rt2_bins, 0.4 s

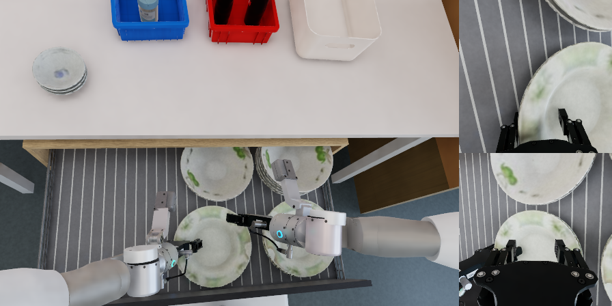R 254 28 -51, 24 38 -89, 0 -92 -39, 50. L 209 148 -171, 23 -36 -90, -5 -93 36, 50. Camera 150 195 728, 32 -18 -93, -5 -98 17

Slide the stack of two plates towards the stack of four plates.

0 148 115 146 130 127 125 76 127 113 128 128 128 128 76
